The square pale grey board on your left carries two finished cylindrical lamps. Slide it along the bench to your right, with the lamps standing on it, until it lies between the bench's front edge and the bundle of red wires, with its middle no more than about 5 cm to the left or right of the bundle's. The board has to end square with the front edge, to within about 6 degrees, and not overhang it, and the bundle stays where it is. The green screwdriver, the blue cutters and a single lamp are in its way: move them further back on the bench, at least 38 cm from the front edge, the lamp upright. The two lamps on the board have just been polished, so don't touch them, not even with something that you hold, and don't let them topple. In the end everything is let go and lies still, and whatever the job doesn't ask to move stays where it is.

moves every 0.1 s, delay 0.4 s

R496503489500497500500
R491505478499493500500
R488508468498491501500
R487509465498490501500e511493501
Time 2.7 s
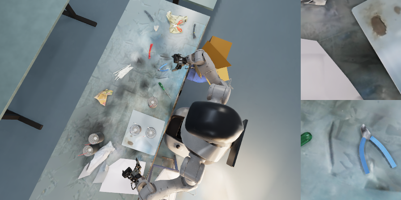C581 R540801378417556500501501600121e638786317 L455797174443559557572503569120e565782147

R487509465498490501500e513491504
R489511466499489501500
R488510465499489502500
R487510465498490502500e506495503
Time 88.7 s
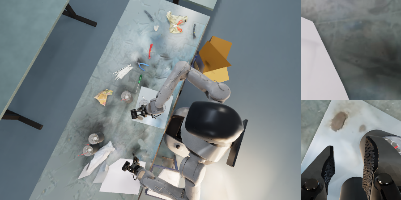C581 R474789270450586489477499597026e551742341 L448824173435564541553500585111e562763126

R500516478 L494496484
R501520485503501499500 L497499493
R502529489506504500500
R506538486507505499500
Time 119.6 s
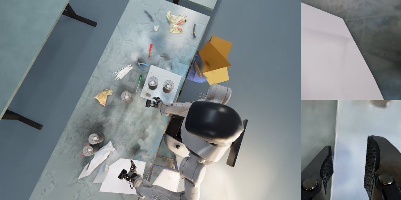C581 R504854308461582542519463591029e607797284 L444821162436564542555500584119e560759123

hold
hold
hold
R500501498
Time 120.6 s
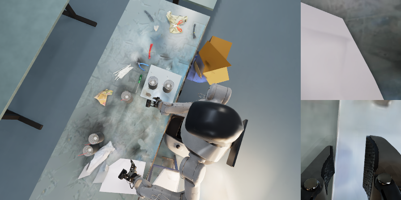C581 R505854308461582541520463591026e607797283 L444821162436564542555500584119e560759123

R507503509502501499487
R508503512502501499489
R508502515503502499495e503499498
R508501517503502498500e503499497
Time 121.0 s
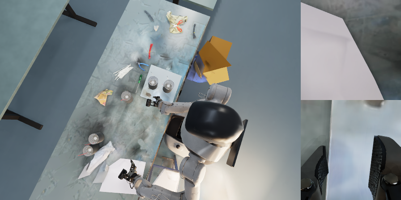C581 R505853309461582542520463591038e607797284 L444821162436564542555500584119e560759123

R508501518502502498500
R508501519502503499500
R508501518502503499506
R507501519502502499500
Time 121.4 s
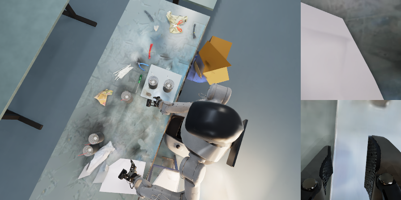C581 R505854309460582542519463591030e608797284 L444821162436564542555500584119e560759123

R507501519502502499500
R507501520503503499500
R508501521503503499500
R508501521503503499500
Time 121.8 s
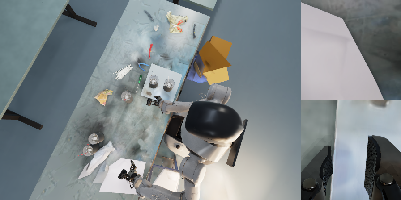C581 R506854311461582542520463591030e609797283 L444821162436564542555500584119e560759123

R508501521503502499500
R507501520503502498500
R508502521503503498500
R508501522502503499500
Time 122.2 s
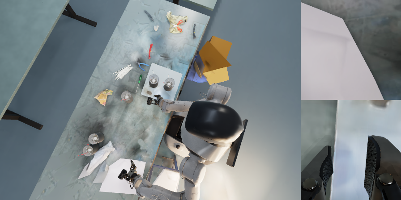C581 R507854314461582541520463591029e609797284 L444821162436564542555500584119e560759123

R508501522503503499500
R509501522503503499500e502500500
R508501520503502498500
R509501519502502498500
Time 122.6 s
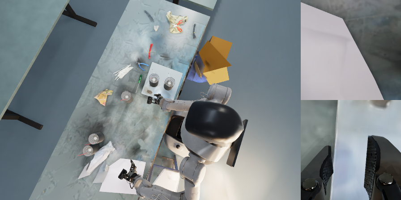C581 R507854315461582541519463591029e610797285 L444821162436564542555500584119e560759123

R509501521503503499500
R509501519503503499500
R507501514502503499500
R506501513502503498500
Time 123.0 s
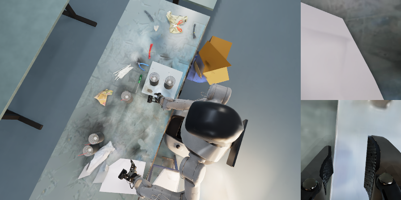C581 R508854318460582541519463591029e611797285 L444821162436564542555500584119e560759123

R506501513502502498500
R506501513502502499500
R506501513502502499500
R506501513503503499500
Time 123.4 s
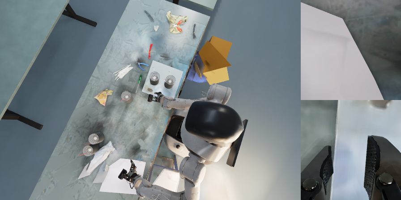C581 R509854320460582542520463591029e611797286 L444821162436564542555500584119e560759123

R506501513503503499500
R506501512503502498500
R506501512502502498500
R506501512502502498500
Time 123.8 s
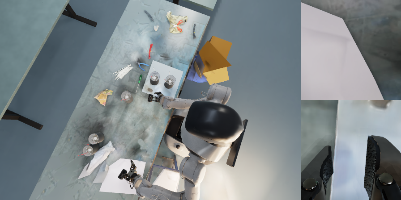C581 R509854320460582541520463591029e611797286 L444821162436564542555500584119e560759123

R507501513502502499500
R508501514502502499500
R509501517502503499500
R509501518503503498500
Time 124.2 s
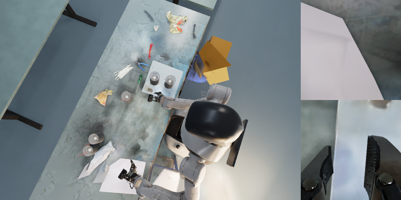C581 R509854320461582542519463591029e611797286 L444821162436564542555500584119e560759123

R509501519503502498500
R509501520503502498500
R500500500500500500500
R500500500
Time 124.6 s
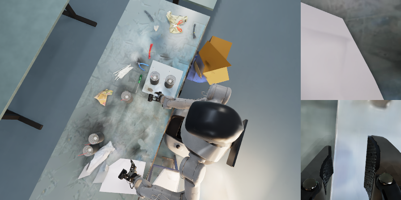C581 R509854321460582541520464591029e612797286 L444821162436564542555500584119e560759123

R500500500
hold
hold
R500501498
